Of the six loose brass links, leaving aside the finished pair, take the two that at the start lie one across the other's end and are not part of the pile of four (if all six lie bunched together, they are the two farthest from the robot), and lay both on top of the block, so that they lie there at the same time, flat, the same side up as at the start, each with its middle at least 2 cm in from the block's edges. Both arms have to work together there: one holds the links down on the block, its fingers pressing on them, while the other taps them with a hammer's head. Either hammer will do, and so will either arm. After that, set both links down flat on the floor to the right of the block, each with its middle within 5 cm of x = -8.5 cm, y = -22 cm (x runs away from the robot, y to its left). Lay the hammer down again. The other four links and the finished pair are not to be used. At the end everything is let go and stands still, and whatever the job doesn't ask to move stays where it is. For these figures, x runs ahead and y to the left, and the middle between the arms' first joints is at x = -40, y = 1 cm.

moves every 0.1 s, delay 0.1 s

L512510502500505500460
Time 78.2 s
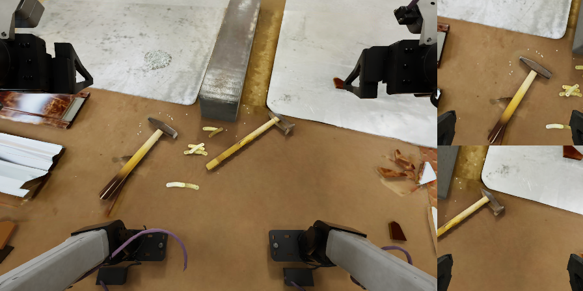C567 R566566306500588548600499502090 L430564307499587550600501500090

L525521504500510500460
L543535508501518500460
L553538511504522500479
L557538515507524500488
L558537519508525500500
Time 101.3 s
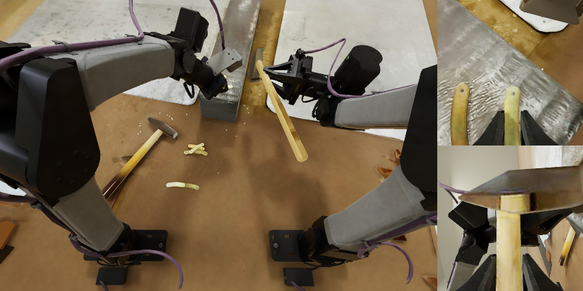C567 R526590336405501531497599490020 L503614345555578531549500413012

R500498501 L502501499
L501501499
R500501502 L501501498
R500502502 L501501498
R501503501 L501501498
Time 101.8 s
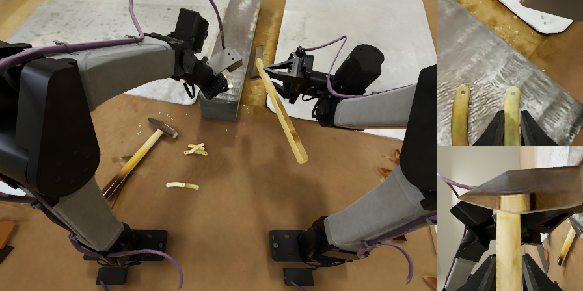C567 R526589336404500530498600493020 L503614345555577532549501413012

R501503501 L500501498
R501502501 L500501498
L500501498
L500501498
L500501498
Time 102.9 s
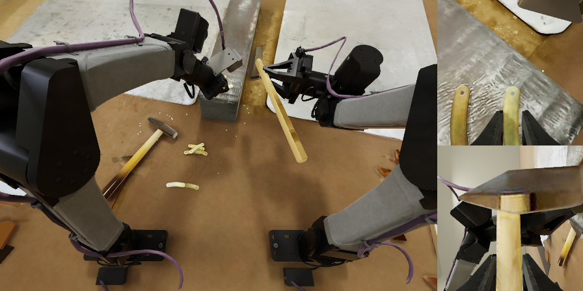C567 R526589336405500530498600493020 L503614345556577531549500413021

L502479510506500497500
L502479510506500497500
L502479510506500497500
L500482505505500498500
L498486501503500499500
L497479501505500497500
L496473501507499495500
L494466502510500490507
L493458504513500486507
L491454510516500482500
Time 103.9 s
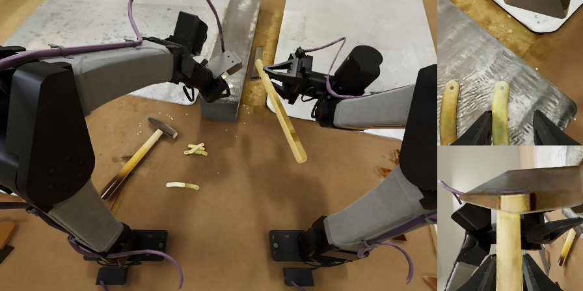C567 R526589336405500530497600492020 L503614342557576531549499413034

L492451514518500479500
L494453517520502478500
L496457517520503478500
L498462516519504481500
L499467515517504484500
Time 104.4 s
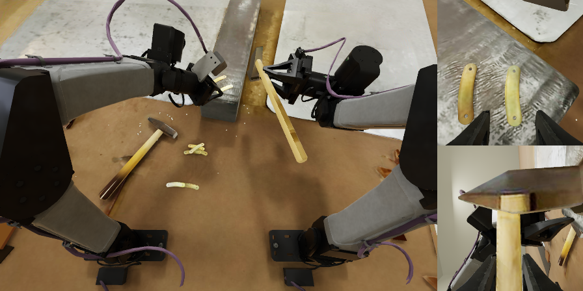C567 R526589336405500530497600492020 L497613343568563537550496414035

L502471514515504487500
L503478513512503491500
L503483511509502493500
L502487510507502495500
L501486509506501496500
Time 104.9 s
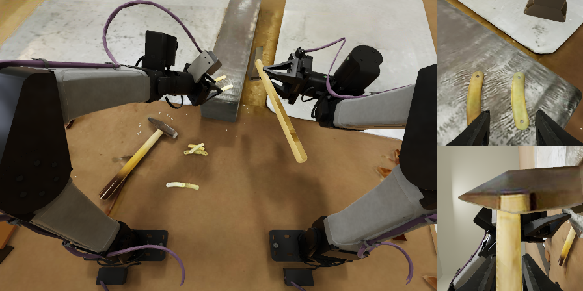C567 R526589336405500530497600492020 L497612344574555539548496412035

L500484509507501496500
L500482509507501496500
L500481509507501496500
L500481509507501496500
L500482509507501496500
L500483509507501497500
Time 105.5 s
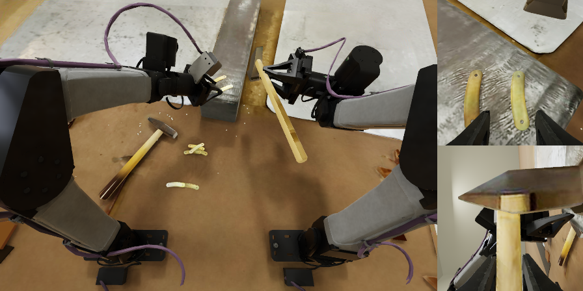C567 R526589336405500530497600492020 L497612344575554538548496412035

L501485507506500497500
L501488505505500498500
L501490504503500499500
L500493502
L500494501
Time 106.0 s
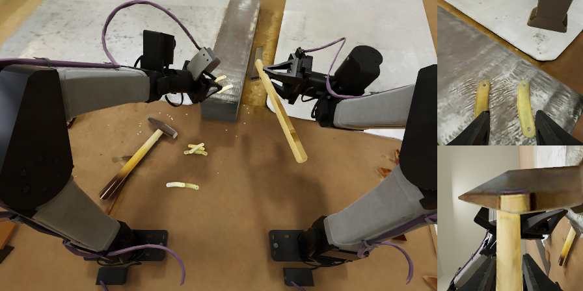C567 R526589336405500530497600492020 L497610346577550540547499412035

L500496500
L500497500
L500497500
L499497500
L499498499
hold
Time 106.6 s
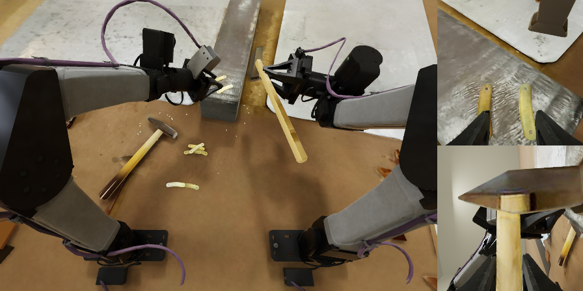C567 R526589336405500530497600492020 L497609347577550541547499412035

hold
hold
hold
hold
R495500501 L498504502501500501500
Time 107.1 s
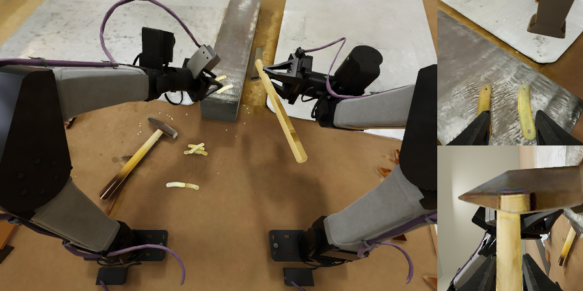C567 R526589336405500530497600492020 L497608346577550540547499412035

R490501503 L497507504
R483502506 L497510504
R476503509 L498513504
R471504512 L500515503
R469505516 L501517502
R469504519 L501520501
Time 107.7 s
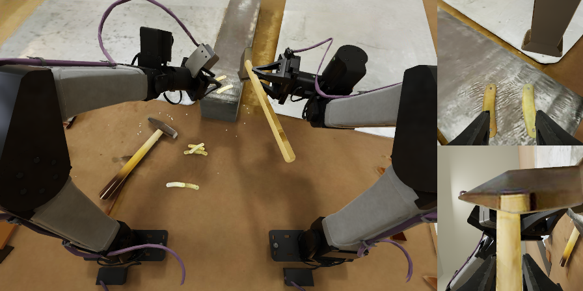C567 R518590336404500528497600490020 L496608347576549542548500412035

R470502521502502499490 L500523500
R474500520503502499490 L500524499
R478500519504503499490 L500524498
R483500516503503500490 L500522498
R486499514503502500490 L500521498
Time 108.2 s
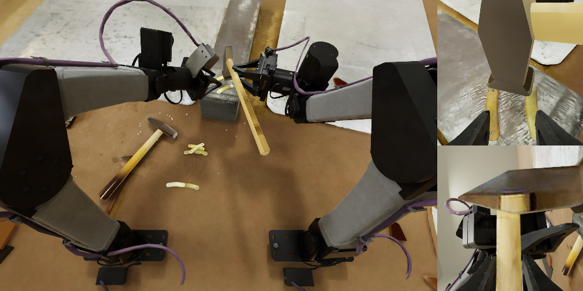C567 R507592340404502529498599489020 L497608348577548543548501412035

R491497511504501500490 L498527496496500502500
R495495510504501500490 L497533493494500503500
R497494508504501500490 L489562478481498509500
R497494507504500500490 L482585464471495514500
R497494507504500500490 L483578466473495513500
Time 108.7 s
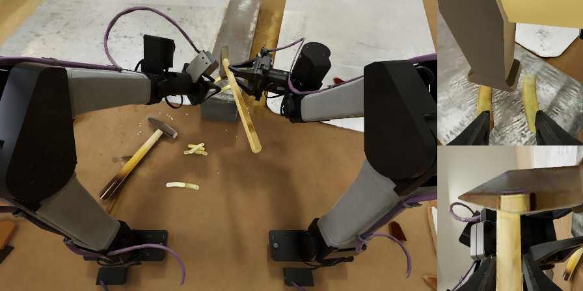C567 R505594342405502530498599488020 L496613347576550541548499412035

R497494506505500500490 L484575467474496512500
R497495505504500500490 L484575467473496512500
R498497502503500500490 L484575467473496512500
R498498501 L484575467473495512500
R499498501 L484575467473495512500
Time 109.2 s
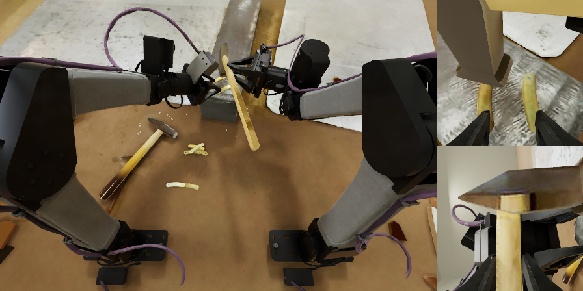C567 R504593343405502530499600490020 L496613347576550541547500412035

R500498501 L484575467473495512500
R500498500 L484575467473495512500
L484575467473495512500
L484575467473495512500
L484575467472495512500
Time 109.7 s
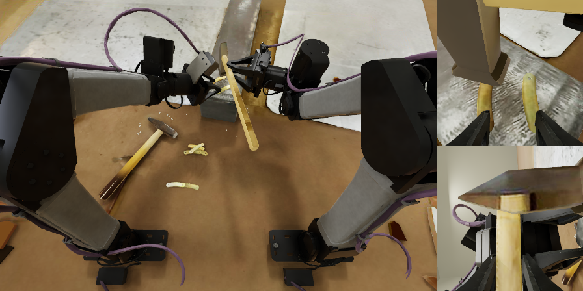C567 R504592343405501530498600492020 L496613347577549541547500412035

L484575467472495513500
L484575467472495513500
R501521500 L483575467472495513500
R501542500 L484575467472495513500
R501540500 L484575467472495513500
R502527497 L484575467472495513500
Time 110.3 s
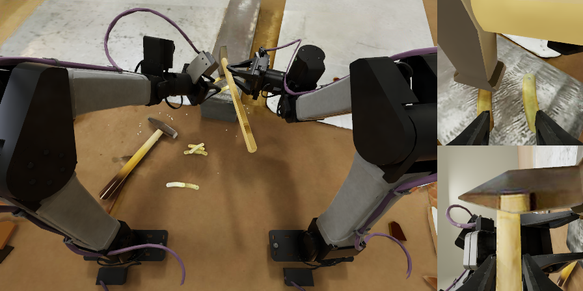C567 R504597344405500530498600495020 L496613347577549541547500412035

R500500500500500500490 L484575467472495513500
L483575467472495513500
L484575467472495513500
L484575467472495513500
R501508498496500500490 L484575467472495513500
R502516496493500500490 L484575467472495513500
R502494496493500500490 L484575467472495513500
R502473496494500500490 L484575467472495513500
R502474496494500500490 L484575467472495513500
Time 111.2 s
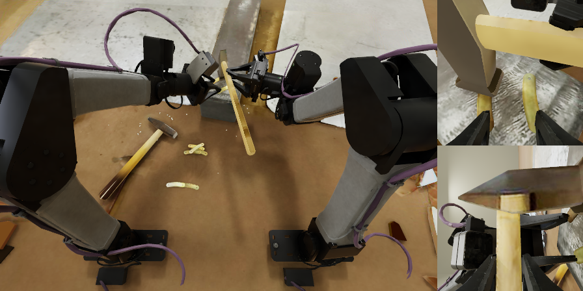C567 R504599344405500530498600495020 L496613347577549541547500412035

R502476497496500500490 L483575467472495513500
R502507498 L484575467472495513500
R502537499496500500490 L484575467472495512500
R502537498497500500490 L484575467472495513500
R502530497496500500490 L484575467472495513500
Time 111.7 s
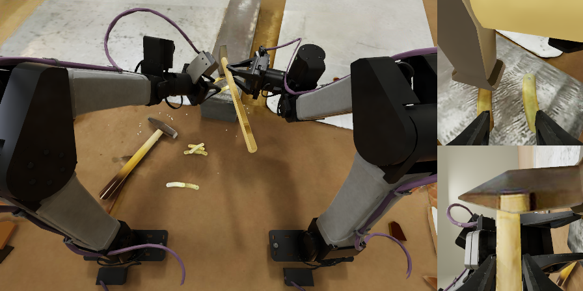C567 R504597344405500530499600495020 L496613347577549541547500412035

R502494496495501500490 L484575467472495513500
R502472496493501500490 L483575467472495513500
R502474496493501500490 L484575467472495513500
R502477496496501500490 L484575467472495513500
R502510498497500500490 L484575467472495513500
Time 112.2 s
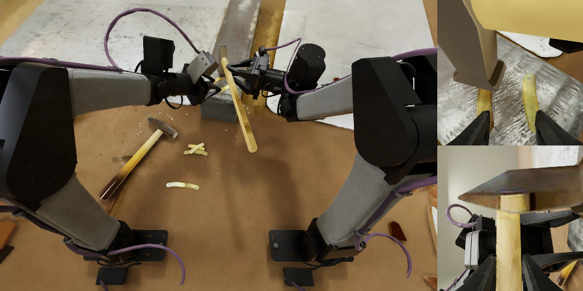C567 R504594344405500530499600494020 L496613347577549541547500412035

R502540499496500500490 L484575467472495513500
R502539499496500500490 L483575467472495513500
R502530497496500500490 L483575467472495513500
R502494496495501500490 L484575467472495513500
R502473496493501500490 L484575467472495513500
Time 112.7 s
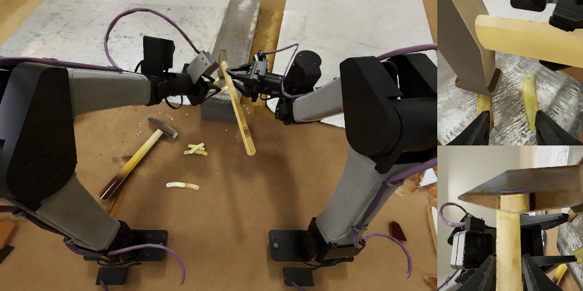C567 R504599344404499529498600497020 L496613347577549541547500412035

R507473486493501500490 L484575467472495513500
R512476475496501500490 L484575467472495513500
R516489468497500500490 L484575467472495513500
R517502466494500500490 L483575467472495513500
R514525477495500500490 L484575467472495513500
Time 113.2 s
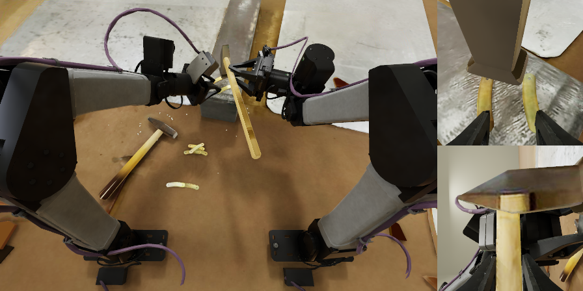C567 R506592338405500531499600494020 L496613347577549541547500412035

R509541485 L484575467472495513500
R504534491 L484575467472495513500
R503525493 L484575467472495513500
R503493493496499500490 L484575467472495513500
R503471494494500500490 L484575467472495513500
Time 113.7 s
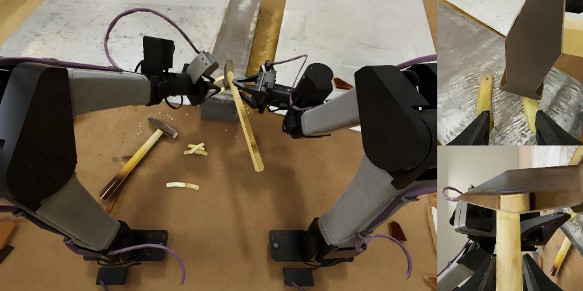C567 R508599335405500530499600497020 L496613347577549541547500412035

R503472494494500500490 L484575467472495513500
R503477495496500500490 L484575467472495513500
R503514497496500500490 L484575467472495513500
R503546499494500500490 L484575467472495513500
R503544498495500500490 L484575467472495513500
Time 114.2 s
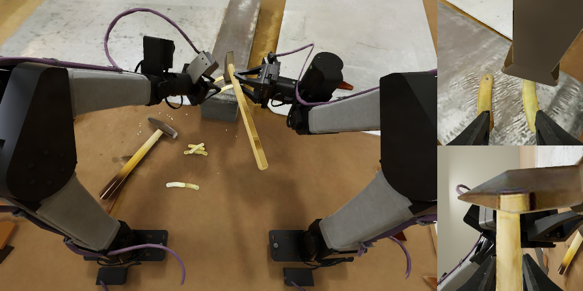C567 R508593334405500530499600496020 L496613347577549541547500412035

R503531496495500500490 L484575467472495513500
R503493495495501500490 L484575467472495513500
R504471496493501500490 L483575467472495513500
R503472496493501500490 L484575467472495513500
R503477496496501500490 L484575467472495513500
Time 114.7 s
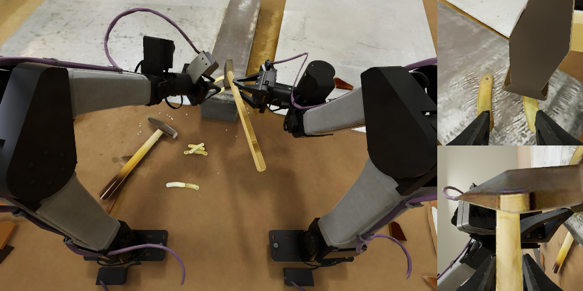C567 R508596334404501529499600494020 L496613347577549541547500412035

R503514499496501500490 L484575467472495513500
R504546500494501500490 L484575467472495513500
R504544500495501500490 L483575467472495513500
R503531497495501500490 L484575467472495513500
R503493496495501500490 L484575467472495513500
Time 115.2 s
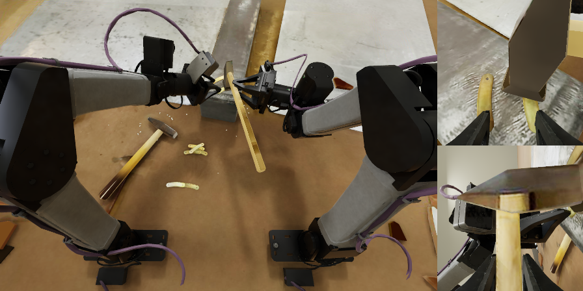C567 R508599334404500528499600496020 L496613347577549541547500412035

R504471496494502500490 L484575467472495513500
R504472497494502500490 L484575467472495513500
R504477497496501500490 L484575467472495513500
R503493499496501500490 L484575467472495513500
R503504500494501500490 L484575467472495513500
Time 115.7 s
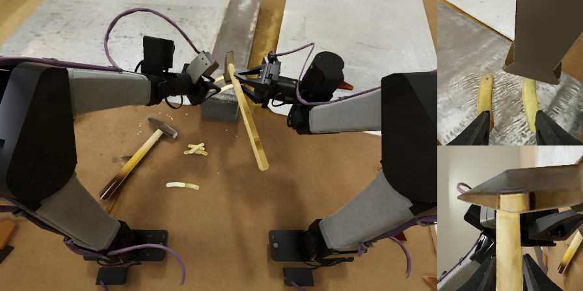C567 R508591333404500529499600496020 L496613347577549541547500412035

R503503500495501500490 L484575467472495513500
R504501500496501500490 L484575467472495513500
R503500500497501500490 L484575467472495513500
R502499499 L484575467472495513500
R502497499 L483575467472495513500
